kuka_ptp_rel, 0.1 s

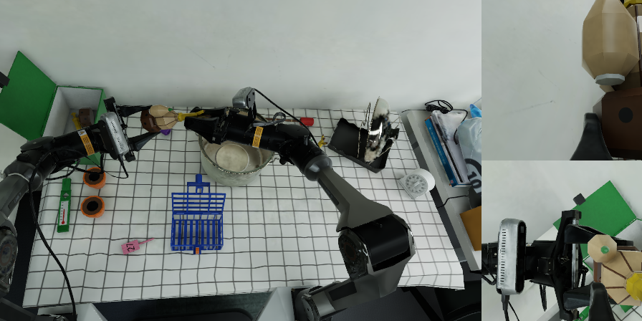R joints 16 97 -67 -80 -55 95, 384 -15 310, 36 93 -12, 77 -36 -53, 48. L joints -2 101 -60 75 -63 -4, 412 84 258, 47 -88 -12, -64 -24 -73, 54. Camera -1 12 864, 44 -19 -88, -10 -98 16

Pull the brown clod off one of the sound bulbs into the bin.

R: PTP_REL {A1 -1.63, A2 -1.05, A3 1.06, A4 -0.78, A5 -1.45, A6 0.18}
R: GRIP(47.6)
L: GRIP(13.6)
